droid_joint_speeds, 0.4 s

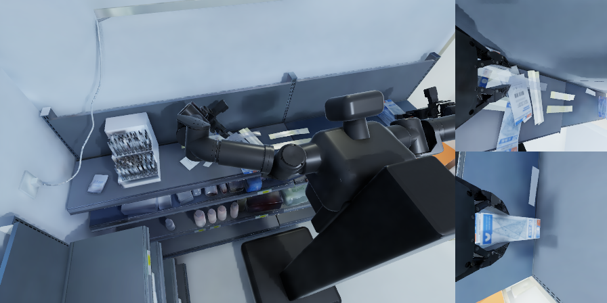R joints 143 -73 -101 -82 -90 -1 28, 354 -703 80, 67 2 -74, 6 -100 3, 75. L joints 68 111 45 -88 51 2 -49, 477 318 58, 15 -55 -82, -97 -22 -3, 47. Camera -367 512 1027, 59 -14 -80, -23 -97 0

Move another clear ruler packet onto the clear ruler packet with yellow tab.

[0.00, -0.02, 0.02, 0.02, 0.00, -0.02, 0.00, 0.40, 0.05, 0.05, 0.01, 0.07, 0.03, -0.04, 0.01, 0.55]
